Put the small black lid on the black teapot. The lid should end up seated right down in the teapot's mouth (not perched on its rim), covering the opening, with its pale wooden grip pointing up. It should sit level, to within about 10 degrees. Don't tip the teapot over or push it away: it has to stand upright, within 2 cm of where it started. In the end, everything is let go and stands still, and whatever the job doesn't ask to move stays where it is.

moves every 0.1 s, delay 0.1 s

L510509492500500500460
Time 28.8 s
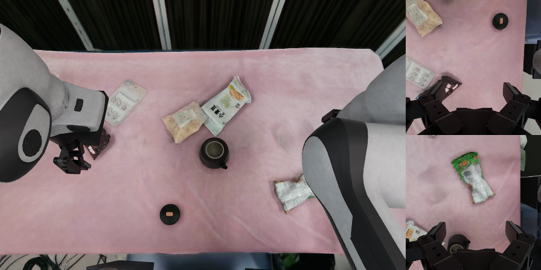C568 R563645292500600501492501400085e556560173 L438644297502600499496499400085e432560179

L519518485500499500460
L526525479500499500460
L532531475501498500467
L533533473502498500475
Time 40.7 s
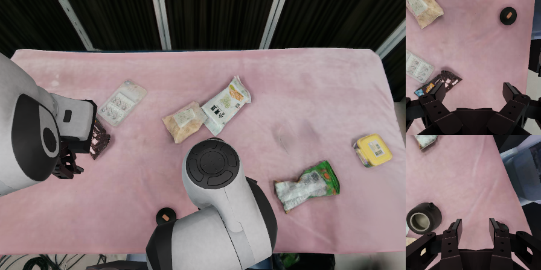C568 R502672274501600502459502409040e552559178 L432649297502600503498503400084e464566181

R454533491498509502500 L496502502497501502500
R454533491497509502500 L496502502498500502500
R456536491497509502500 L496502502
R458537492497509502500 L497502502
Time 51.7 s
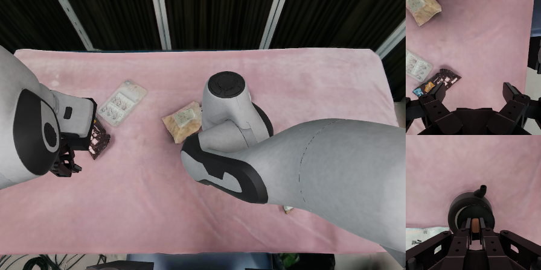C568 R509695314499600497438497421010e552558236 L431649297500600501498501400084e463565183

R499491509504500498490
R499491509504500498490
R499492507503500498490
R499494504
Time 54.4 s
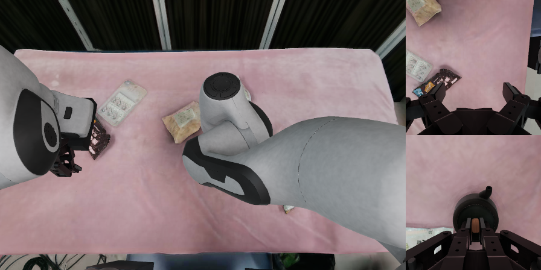C568 R510695316503600499439501421010e551558237 L431650297500600501498501400084e463565183

R494512506501500503490
R494512505501500503490
R493511505502500503490
R493511505502500503490
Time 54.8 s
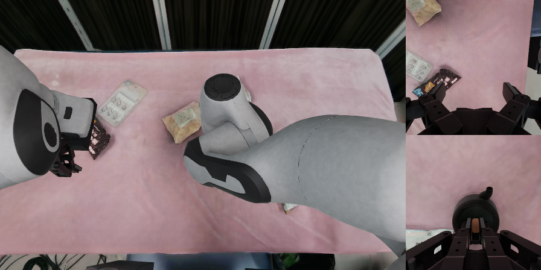C568 R510697316503600499438501421010e552558238 L431650297500600501498501400084e463565183

R493510505502500503490
R494509505501500503490
R494508505501500503490
R494507505
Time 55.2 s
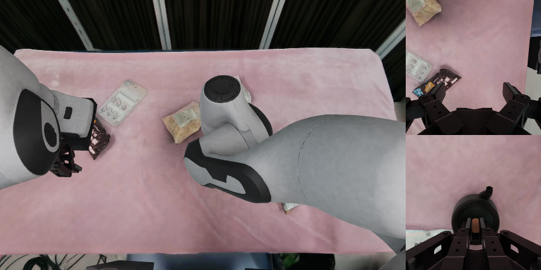C568 R510698316502600499438501421010e552559239 L431650297500600501498501400084e463565183

R494507506501500503490
R494507506501500503490
R495507505
R496507503
R497506502
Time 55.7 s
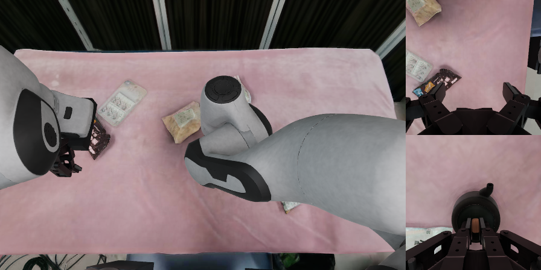C568 R509698316501600500438500421010e552559240 L431650297500600501498501400084e463565183

R499502502
R499498503
R500498502
R500498501
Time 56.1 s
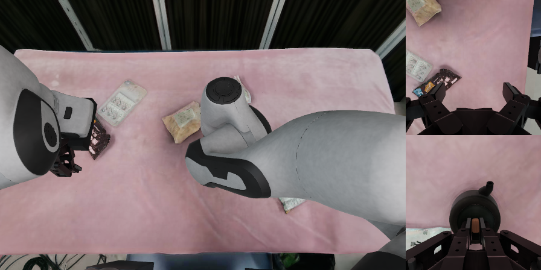C568 R508700317500600500438499421010e552560242 L431650297500600501498501400084e463565183

R501498500
R501498500
R501498500
R501498500
R501498499
R501499499
R501499499
R501499499
R501499499500500499530
R501499499500500499530
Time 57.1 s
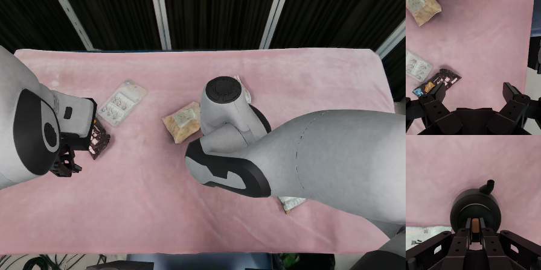C568 R508700317499600500438500421010e552560242 L431650297500600501498501400084e463565183

R501499499500500499528
R501499499500500499520
R501499499500500500512
R501499498
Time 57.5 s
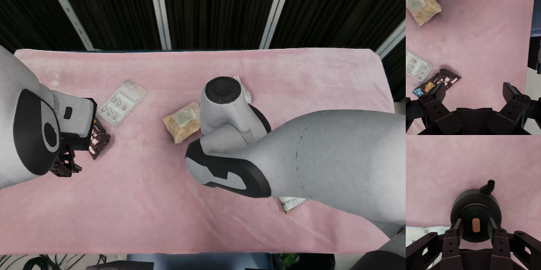C568 R508700317500600500439500421038e552560242 L431650297500600501498501400084e463565183

R501499498
R501499498
R501499498
R501499498
R501500498
R500500498
hold
R500482499
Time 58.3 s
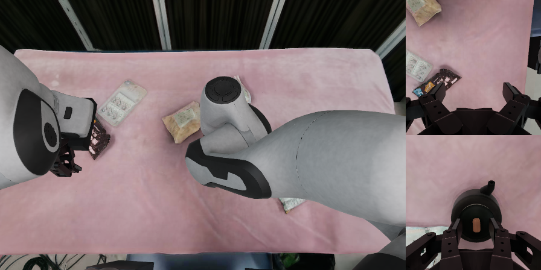C568 R509699317500600500439500421040e552559241 L431650297500600501498501400084e463565183

R500463499
R500440500
R500424501
R499439502
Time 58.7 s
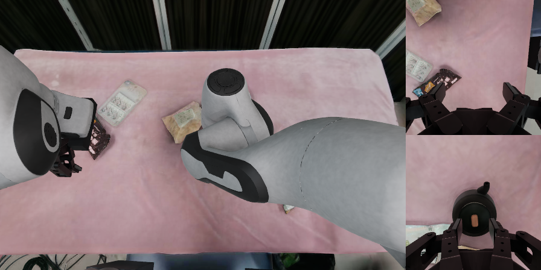C568 R509691317499600499437498422040e551557234 L431650297500600501498501400084e463565183

R499461501502498499500
R500484500
hold
R499505501498498501500
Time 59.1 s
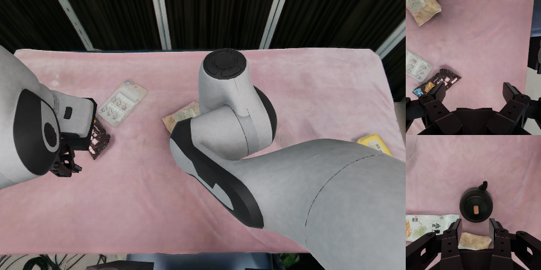C568 R509677317501600502437502422040e548554222 L431650297500600501498501400084e463565183

R499505501498498502500
R498504502
R497503503
R497501503
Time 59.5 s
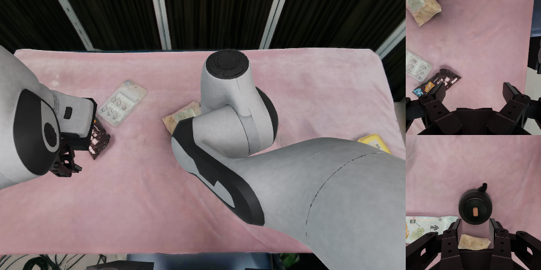C568 R509678316501600500438500422040e549554222 L431650297500600501498501400084e463565183

R496500503
R496498504
R497498503
R499499502
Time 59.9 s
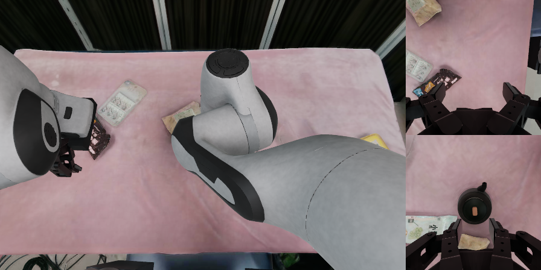C568 R509678317500600500438500421040e549554223 L431650297500600501498501400084e463565183

hold
hold
hold
hold
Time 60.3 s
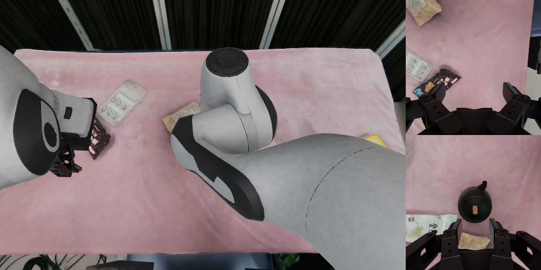C568 R508678317500600500438500421040e549554224 L431649297500600501498501400084e463565183

hold
hold
hold
hold
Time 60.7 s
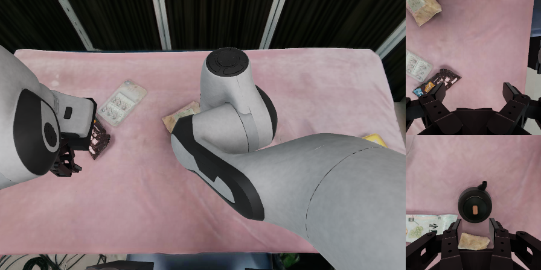C568 R508678317500600500438500421040e549554224 L431649297500600501498501400084e463565183

hold
hold
hold
hold
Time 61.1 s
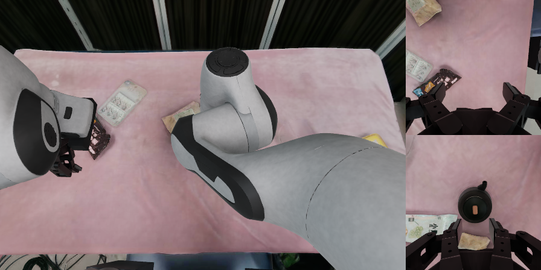C568 R508678317500600500438500421040e549554224 L431650297500600501498501400084e463565183

done
